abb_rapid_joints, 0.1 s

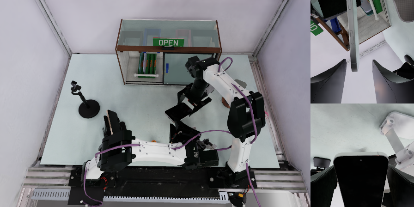R joints 23 111 96 -79 -12 70, 287 -109 137, -13 17 -98, -74 -67 -2, 71. L joints -86 121 93 -59 -72 29, 194 -57 179, 95 5 -31, -30 39 -87, 39. Camera -169 6 955, 51 2 -86, 2 -100 -2
T_ROB_R: MoveAbsJ [22.6,111.0,96.3,-78.7,-12.0,70.5], vmax, fine, tool0;
T_ROB_R: g_MoveTo 71.1;
T_ROB_L: MoveAbsJ [-86.0,120.6,93.4,-58.7,-71.6,28.6], vmax, fine, tool0;
T_ROB_L: g_MoveTo 38.9;

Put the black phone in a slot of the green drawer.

T_ROB_R: g_MoveTo 29.8;
T_ROB_L: MoveAbsJ [-84.9,118.7,90.9,-51.1,-71.6,33.5], vmax, fine, tool0;
T_ROB_L: g_MoveTo 40.0;
